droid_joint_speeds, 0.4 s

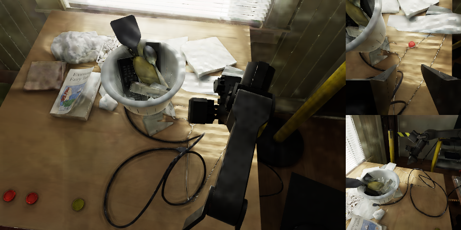R joints -15 121 109 -53 -19 -16, 501 -79 180, 48 21 -85, 14 -98 -16, 42. Camera 152 2 765, 49 6 -87, 12 -99 0

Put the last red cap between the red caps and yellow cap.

[0.14, 0.92, 0.55, 0.53, 0.04, -0.29, 0.50]
